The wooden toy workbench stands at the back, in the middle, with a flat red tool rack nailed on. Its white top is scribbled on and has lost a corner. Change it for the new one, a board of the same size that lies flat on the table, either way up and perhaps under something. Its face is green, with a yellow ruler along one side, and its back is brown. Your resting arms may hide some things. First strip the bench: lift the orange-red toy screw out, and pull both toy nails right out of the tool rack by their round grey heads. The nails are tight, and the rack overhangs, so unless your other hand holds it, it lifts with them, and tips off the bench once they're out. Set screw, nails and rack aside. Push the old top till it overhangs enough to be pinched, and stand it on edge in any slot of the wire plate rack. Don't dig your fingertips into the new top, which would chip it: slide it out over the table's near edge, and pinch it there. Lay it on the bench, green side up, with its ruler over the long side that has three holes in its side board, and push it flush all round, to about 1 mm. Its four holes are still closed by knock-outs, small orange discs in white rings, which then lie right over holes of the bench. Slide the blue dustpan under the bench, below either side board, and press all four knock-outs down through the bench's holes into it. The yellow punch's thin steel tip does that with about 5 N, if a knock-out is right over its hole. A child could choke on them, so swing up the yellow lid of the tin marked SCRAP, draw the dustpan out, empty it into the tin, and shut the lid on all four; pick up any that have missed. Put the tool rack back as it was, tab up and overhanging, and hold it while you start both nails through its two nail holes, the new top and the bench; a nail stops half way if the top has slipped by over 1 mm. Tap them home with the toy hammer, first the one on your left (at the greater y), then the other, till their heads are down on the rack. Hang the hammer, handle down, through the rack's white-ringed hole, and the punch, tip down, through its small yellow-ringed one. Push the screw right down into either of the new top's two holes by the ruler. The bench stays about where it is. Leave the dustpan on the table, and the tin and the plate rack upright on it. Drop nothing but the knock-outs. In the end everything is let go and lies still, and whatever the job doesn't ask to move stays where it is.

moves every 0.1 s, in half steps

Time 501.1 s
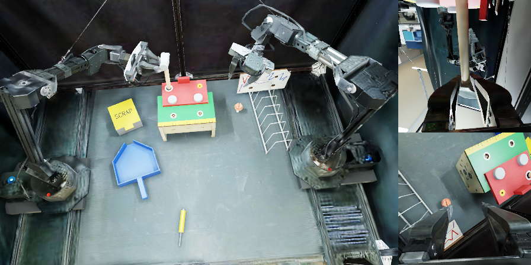C565 R523696388460586467411473536050 L465682396596503473527504596015

L501516506
L501514506498500502490
L501514506
L501512506498500502490
L499506504
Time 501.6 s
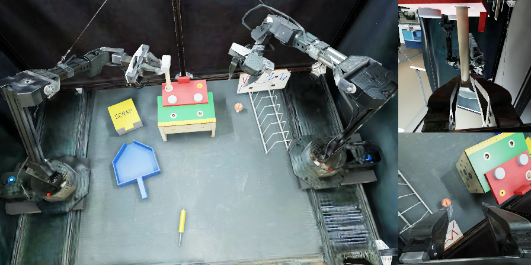C565 R523696388460586467411473536050 L465686396596504473527508596015

L499502504
L499500504
L499498504
L500496502
L500496502
L500496502
L500496502
L500508500504500501490
L502522498505500503490
L502534498507502505490
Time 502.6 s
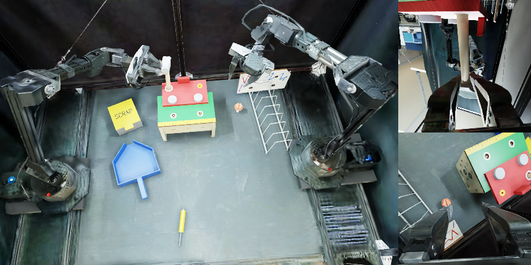C565 R523696388460586467411473536050 L465688397596506473527507596015

L503540493507502505490
L503544492507502507490
L503546490507502507490
L501548490507500507490
L500548488505502507490
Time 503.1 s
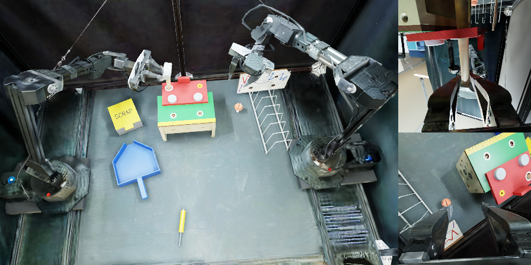C565 R523696388460586467411473536050 L465696396596511472527502596015

L501550490505502507490
L501546490505502507490
L501534490505502505490
L499530492
L499528492
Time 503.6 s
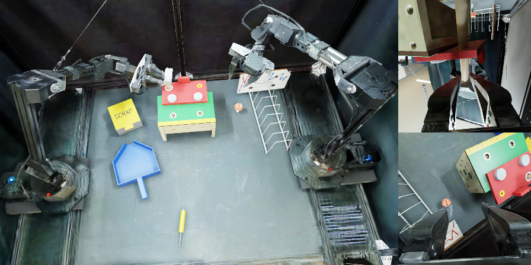C565 R523696388460586467411473536050 L465703396595515472528500596015

L499528492501500504490
L499522494
L499522494
L497522492
L497522492
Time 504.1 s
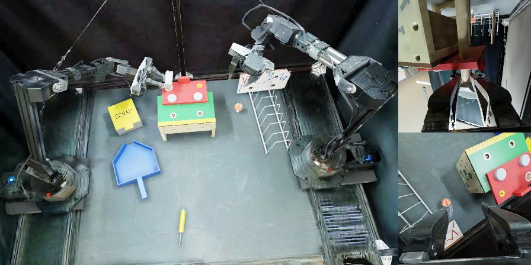C565 R523696388460586467411473536050 L465706395595516473528500596015

L497518494
L497512496
L497508496
L497506496
L497506496
L497504496
L499504494
L497504496
L497498496
L498492498500500498490
L500490500
L500486500499500496490
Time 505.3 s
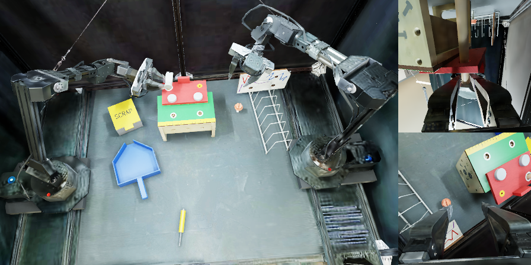C565 R523696388460586467411473536050 L465707395595516473528500596014

L498480502497500494490
L500480502
L500478502
L500474502501500494490
L500472502501500494490
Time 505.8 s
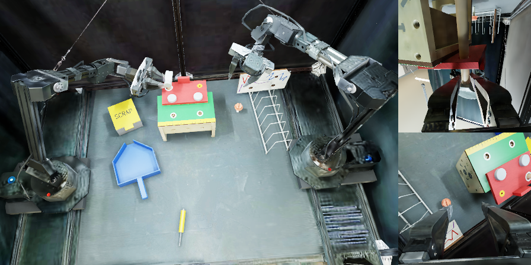C565 R523696388460586467411473536050 L465705395595513472528502596014

L500468502501500494490
L500468502501500494490
L498468502501500494490
L498464502503500493490
L498462502503500492490
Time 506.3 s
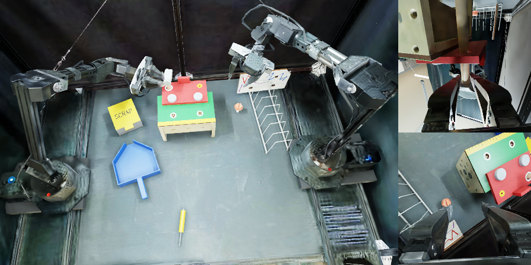C565 R523696388460586467411473536050 L465703396595510472528504596014

L499462504503500492490
L499462504503500493490
L497462505503498493490
L498464502503498493490
L498470500503500493490
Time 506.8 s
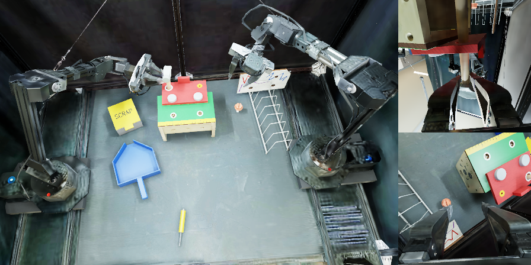C565 R523696388460586467411473536050 L465699396596506472528504596014

L498478500
L498480500
L500482500
L500482500
L500482500
L500482500
L500484500
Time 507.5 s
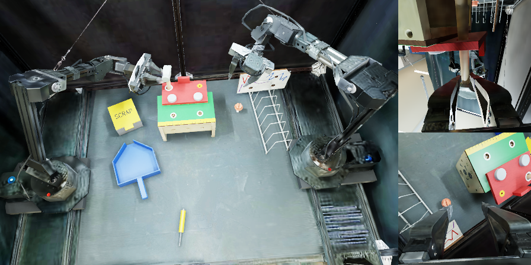C565 R523696388460586467411473536050 L465699396596506472528503596015

L500486500
L500484500
L500472500
L500460500
L500452500
L500452502
L500452500
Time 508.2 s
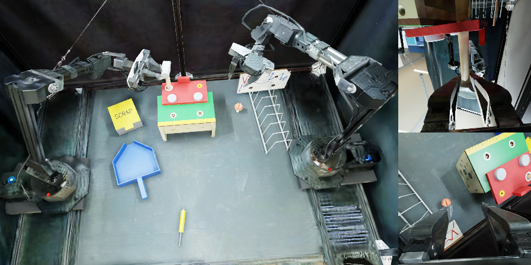C565 R523696388460586467411473536050 L465693396596505472528504596015

L500452500
L500452500
L500452500
L500452498
L500450498
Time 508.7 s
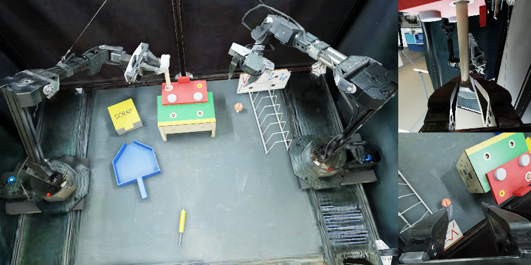C565 R523696388460586467411473536050 L465685397596505472528504596015

L502446498
L502442500
L502458498
L502474498
L502484498
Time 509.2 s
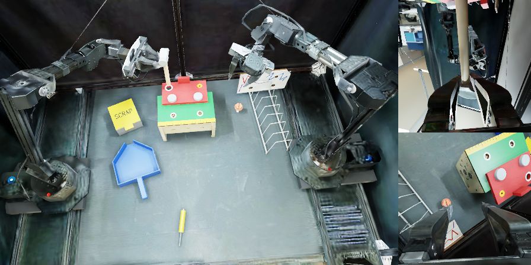C565 R523696388460586467411473536050 L465678397596505472528503596015

L500486498
L501488496
L500488498
L501488496
L501488496
L502488498
L500488498
L501490496
L500488498
L502488498
L502488498
L503488493516500502490
L503486492529500502490
L505486489539502503490
L506488487541502504490
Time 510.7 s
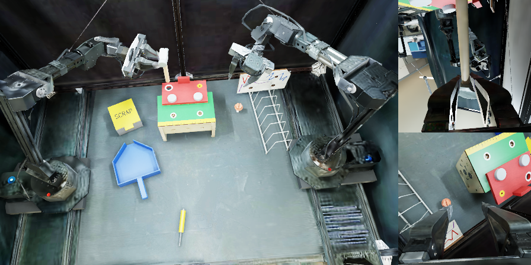C565 R523696388460586467411473536050 L464678397596511473528490596015

L510490484543502504490
L512490484545504504490
L512496482545504504490
L512498482545504504490
L511500480545504504490
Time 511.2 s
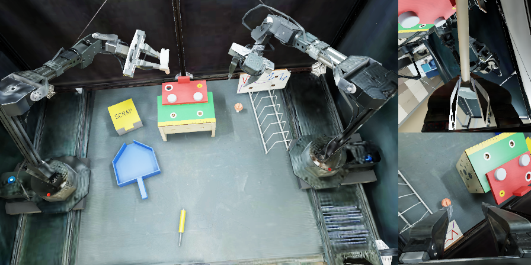C565 R523696388460586467411473536050 L465678396595522478529460587015

L511504478541504504490
L509508478539504504490
L509510480539504504490
L508512483539504504490
L510512482539502504490
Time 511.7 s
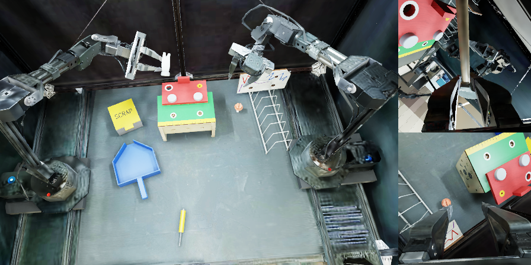C565 R523696388460586467411473536050 L466680394594530484532438571015

L510514482539502506490
L510516482539504506490
L508516483541504506490
L508518483543504504490
L508524483545504506490
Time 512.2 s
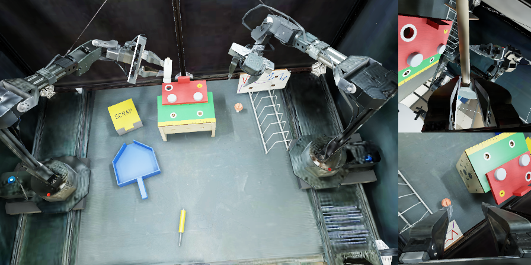C565 R523696388460586467411473536050 L467683392593537494535420549015

L508526483545504506490
L508528483545502506490
L508532485545502506490
L506534485543502506490
L506534487539504504490
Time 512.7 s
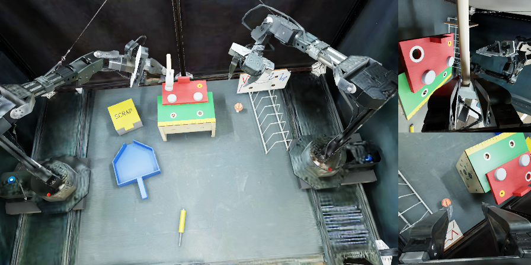C565 R523696388460586467411473536050 L467690391591540506538410519015

L505528489531502504490
L505524489519502503490
L505522489512502502490
L505522489510502503490
L505524489508504503490
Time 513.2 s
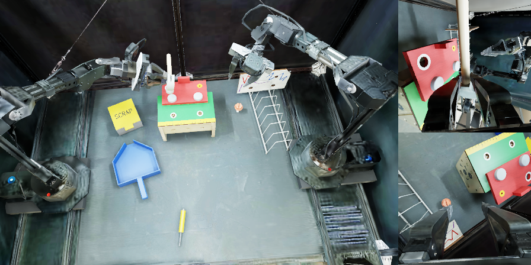C565 R523696388460586467411473536050 L467694391591540512539408507015

L505524489508504503490
L503526490507504503490
L505526489505502503490
L505520489
L505518489
